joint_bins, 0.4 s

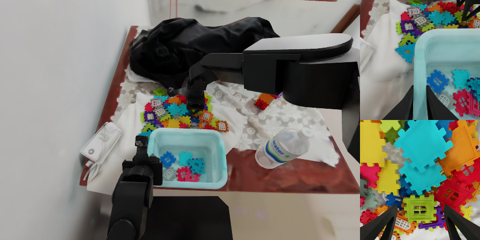R joints -66 6 107 -44 -58 40 48, 603 -37 50, -1 2 -100, 100 1 -1, 66. L joints -28 -3 -24 122 -11 19 -51, 362 114 120, 70 -3 -71, -4 -100 0, 16. Torso joints 0. Base. Camera 216 25 609, 50 -1 -87, 0 -100 1

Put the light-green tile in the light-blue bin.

131 125 129 135 131 128 123 168 128 128 128 128 128 128 128 28 128 128 128 128
